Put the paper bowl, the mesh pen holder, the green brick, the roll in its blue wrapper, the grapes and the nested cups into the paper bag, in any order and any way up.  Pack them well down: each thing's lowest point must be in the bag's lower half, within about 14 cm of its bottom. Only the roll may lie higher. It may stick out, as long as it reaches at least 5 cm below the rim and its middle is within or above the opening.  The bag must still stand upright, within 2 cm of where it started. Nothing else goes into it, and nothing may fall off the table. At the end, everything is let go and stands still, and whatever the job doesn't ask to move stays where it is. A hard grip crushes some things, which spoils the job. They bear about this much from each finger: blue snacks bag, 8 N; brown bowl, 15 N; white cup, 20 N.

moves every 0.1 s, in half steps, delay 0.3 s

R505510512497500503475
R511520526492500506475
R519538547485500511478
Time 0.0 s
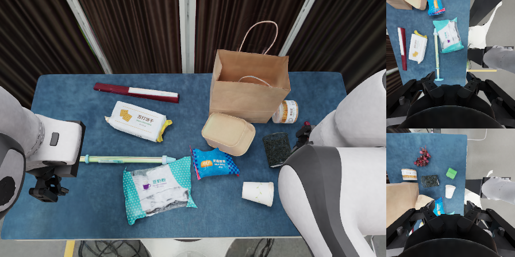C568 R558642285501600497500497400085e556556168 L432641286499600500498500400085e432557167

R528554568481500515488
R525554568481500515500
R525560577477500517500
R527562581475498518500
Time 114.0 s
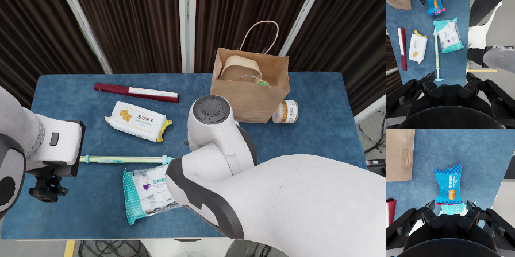C568 R508693307499600500518500402085e545553229 L432641286499600500498500400085e432557167

R504574504
R503562506
R503550508
R502540510
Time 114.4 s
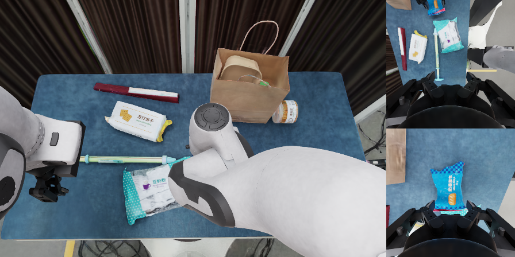C568 R509703307499600499515499401085e542556235 L432641286499600500498500400085e432557167

R502532510
R503522508
R503520508
R505518507
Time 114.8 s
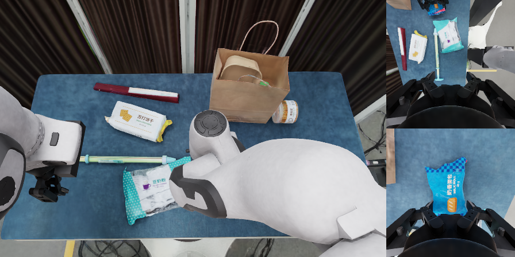C568 R509710307499600499515499401085e540559241 L432641286499600500498500400085e432557167

R503520506
R503518506
R503516506
R505514507
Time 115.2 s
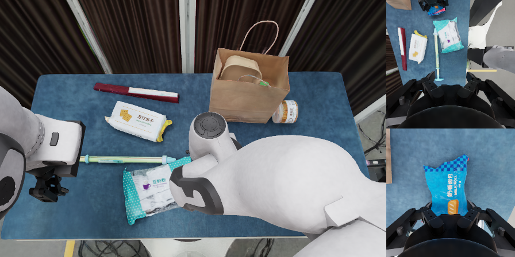C568 R508712307499600499515499401085e539561243 L432641286499600500498500400085e432557167

R505510507
R505508507
R503506506
R503504506
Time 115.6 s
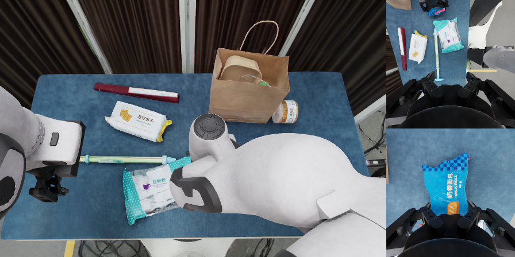C568 R508714307499600499515499401085e538562244 L432641286499600500498500400085e432557167

R503502506501502499483
R503502506501502499483
R504502504501502499486
R504502504
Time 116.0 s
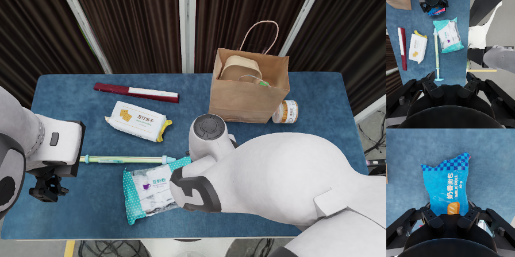C568 R508715307499600499515499401081e538562244 L432641286499600500498500400085e432557167

R504502501
hold
hold
hold
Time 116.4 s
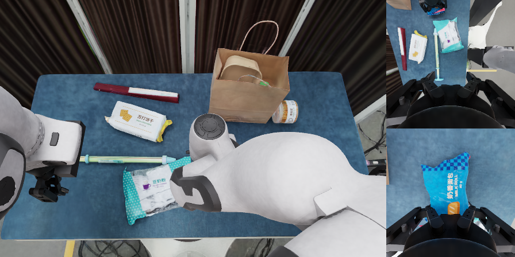C568 R509715308500600499514499401067e538562245 L432641286499600500498500400085e432557167

hold
hold
hold
hold
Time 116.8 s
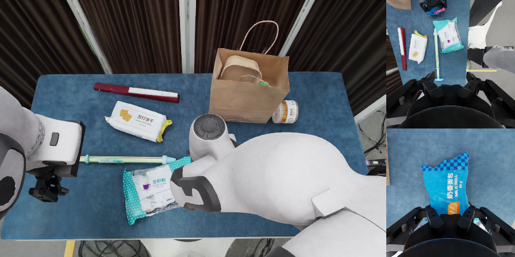C568 R509715308500600500514500401067e538562244 L432641286499600500498500400085e432557167

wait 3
R500490500
R500478500
R500448500500500508500
R503418500501502514500
R508376500501504525500
R517342496502504534500
R532320491502502542500
R532356483503500532500
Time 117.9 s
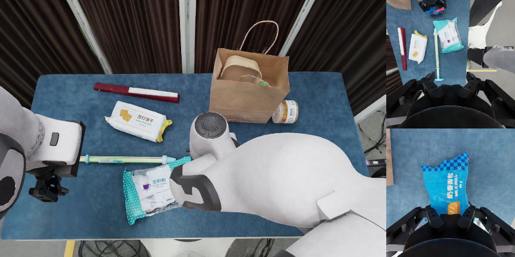C568 R508710310496600500512501401067e540560241 L432641286499600500498500400085e432557167

R536356478505500537500
R541358478503500541500
R547348483505500548500
R565338494505502551500
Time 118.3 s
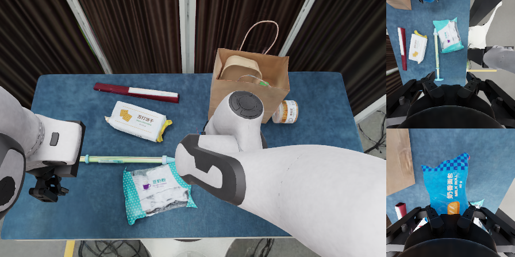C568 R512690313479598502507504400067e548553227 L432641286499600500498500400085e432557167

R572332501507502555500
R577334507509502556500
R574338516507502558500
R575344527507500558500
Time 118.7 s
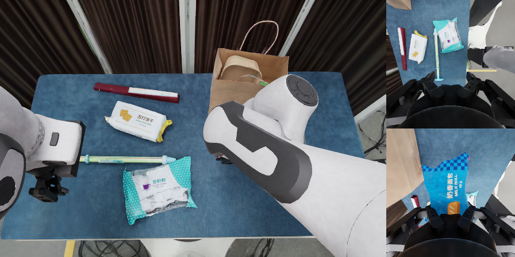C568 R520671314459591503502504400067e555549214 L432641286499600500498500400085e432557167

R574350534509500559500
R576356547510500558500
R579360555510500558500
R579368571509500556500
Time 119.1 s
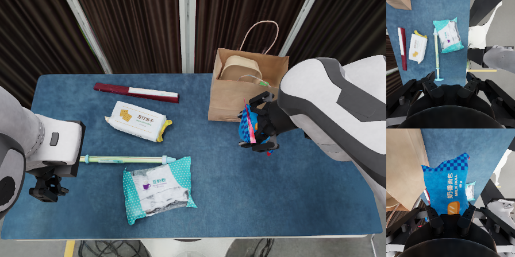C568 R534651317437578506497504400067e561548207 L432641286499600500498500400085e432557167

R578376584507498558500
R570388604507498558500
R564396617509496556500
R543418622510496552500
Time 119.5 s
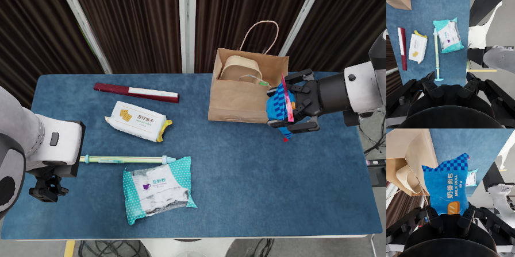C568 R548632324420559510491503400067e564549213 L432641286499600500498500400085e432557167

R523434621511494548500
R510446611511494542500
R495458598512494538500
R490464583512494535500
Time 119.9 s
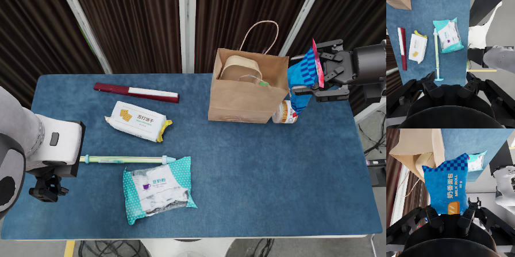C568 R556621339408538512487499401067e566554230 L432641286499600500498500400085e432557167

R486466569510494531500
R487464556510496528500
R491462543511496524500
R493460532511498521500
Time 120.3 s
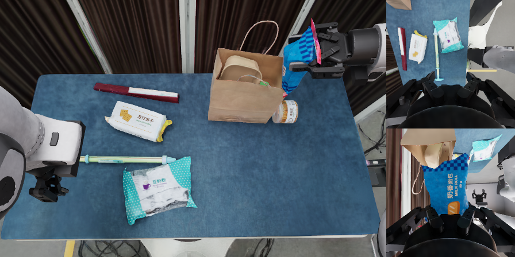C568 R555621352404524511488498401067e568560244 L432641286499600500498500400085e432557167

R494458524511498521500
R494458522511498521500
R493460520509498519500
R493462520511498518500
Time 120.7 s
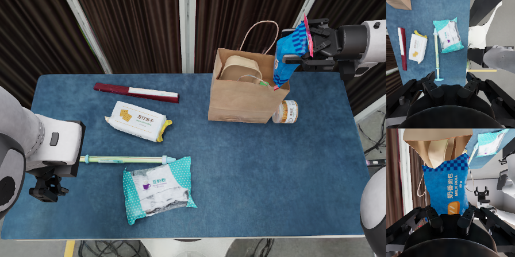C568 R553623357402519511488497401067e568564250 L432641286499600500498500400085e432557167

R493462520511498518500
R495458514511498518500
R499456510511498515500
R502454507512498514500
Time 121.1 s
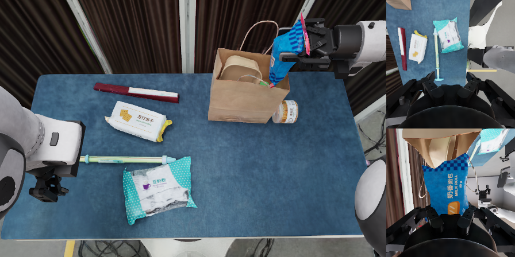C568 R551624359402516511488496401067e568566253 L432641286499600500498500400085e432557167

R503450506512500514500
R503450506512500514500
R502450504512500514500
R503460503510498509500
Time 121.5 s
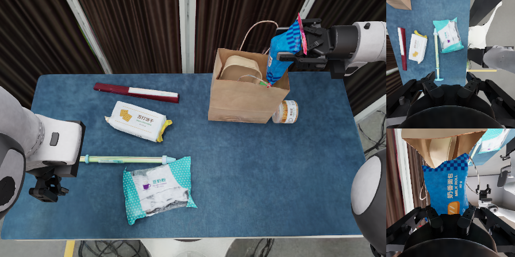C568 R551625360402514511489496401067e569567254 L432641286499600500498500400085e432557167

R503472500509500505500
R500486500
R497496497
R496500496
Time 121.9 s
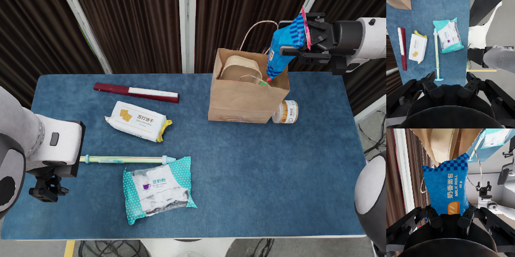C568 R551619361401509511489499401067e570567254 L432641286499600500498500400085e432557167

R496502496
R498502496
R498502496
R500502494
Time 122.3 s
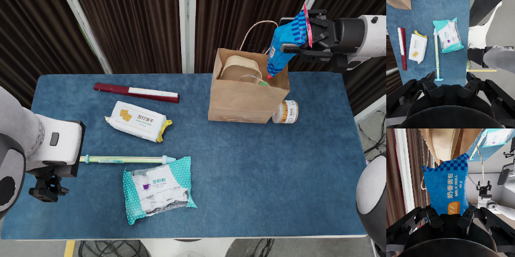C568 R551618361401508511489500401067e570567254 L432641286499600500498500400085e432557167

R500502494
R498502496
hold
hold
hold
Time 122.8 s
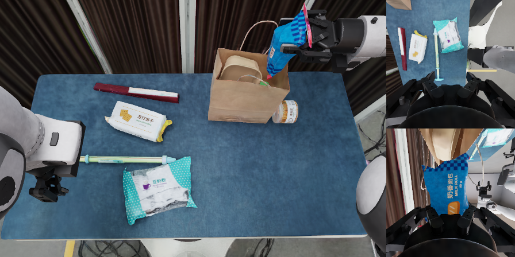C568 R551619361401508511489501401067e570567254 L432641286499600500498500400085e432557167

hold
hold
hold
hold
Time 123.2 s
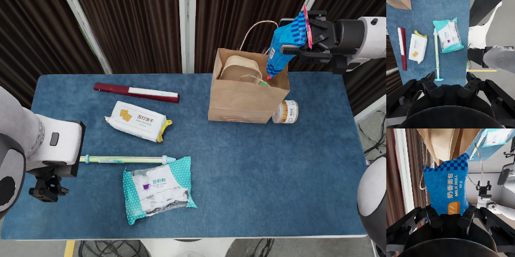C568 R551618360401508511489501401067e570567253 L432641286499600500498500400085e432557167

hold
hold
hold
hold
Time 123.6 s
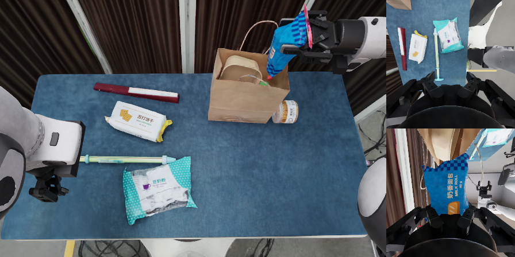C568 R551618360401508512488501401067e570567253 L432641286499600500498500400085e432557167

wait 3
R503512500
R503522500
R503544500
R501562501
R501578501
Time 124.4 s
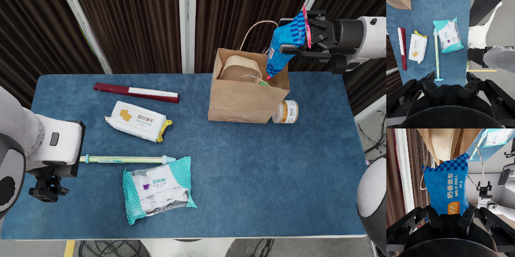C568 R551619360401508512488501401067e570567253 L432641286499600500498500400085e432557167

R500588506
R500588506
R499586507
R497578506
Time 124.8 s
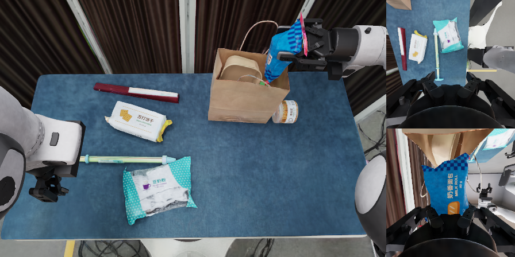C568 R551627360401508513487501401067e570568255 L432641286499600500498500400085e432557167

R497568506
R497554506
R499544507
R499538507
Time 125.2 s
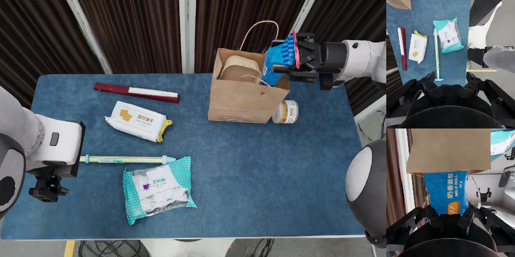C568 R551638360401509512488500401067e570572259 L432641286499600500498500400085e432557167

R500534508
R500532508
R502526507
R502526507
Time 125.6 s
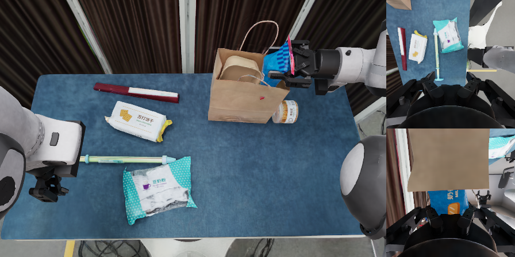C568 R551643360401509512488500401067e570574261 L432641286499600500498500400085e432557167

R502526507
R500526508
R500522508500496503518
R500516508500496503518
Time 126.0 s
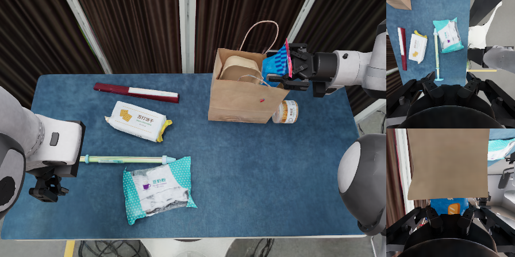C568 R550646359401509512488500401067e570575262 L432641286499600500498500400085e432557167

R502512510500498503514
R505510510500498503505
R505508510
R505508510
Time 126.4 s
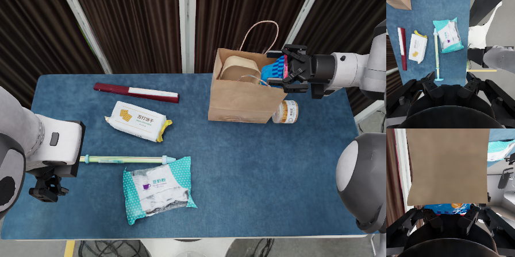C568 R550648359401509512488500401085e570575262 L432641286499600500498500400085e432557167

R505508510
R506506508
R505504507
R503500503
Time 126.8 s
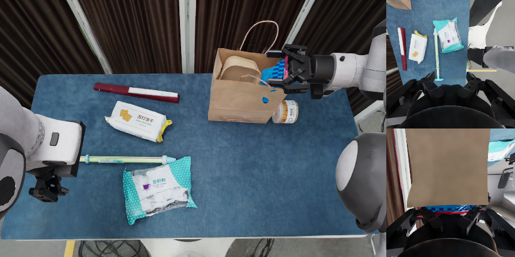C568 R550648360401509512488500401085e571576263 L432641286499600500498500400085e432557167

hold
R499496499
R500496497
hold
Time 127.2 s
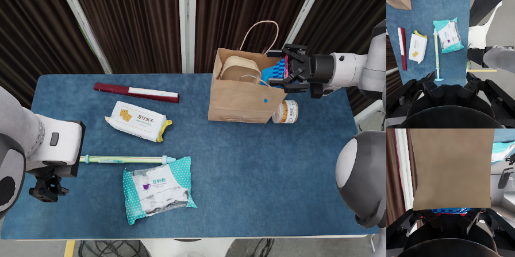C568 R551649361401508511488500401085e572577264 L432641286499600500498500400085e432557167

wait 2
R507488498
R514476496
R535462494
R555450493
R576448488
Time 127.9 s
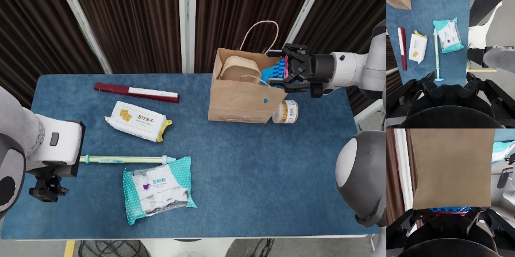C568 R551648361401508511489501401085e572577264 L432641286499600500498500400085e432557167

R584454484
R576464485496500496500
R563474487494498495500
R550482489494498495500
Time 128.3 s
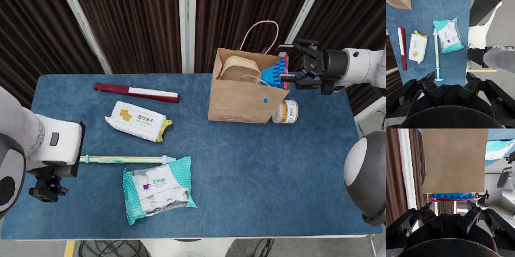C568 R560642360401506512488502401085e576577263 L432641286499600500498500400085e432557167

R539488492494496495500
R532492494494498497500
R528496496494498497500
R525500496494498497500
